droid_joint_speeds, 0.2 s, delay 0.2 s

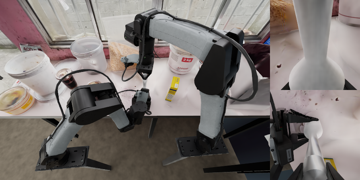R joints 37 113 113 -89 1 -36, 297 -86 188, 1 0 -100, 95 -30 1, 27. L joints -68 136 52 72 -47 -9, 297 -87 37, 93 -33 -15, -34 -94 -1, 47. Camera -87 -20 584, 60 -2 -80, -8 -100 -3

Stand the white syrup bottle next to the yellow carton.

[0.01, 0.01, 0.02, -0.02, 0.02, 0.35, 0.79, 0.00, 0.00, 0.00, -0.01, 0.00, -0.01, 0.97]
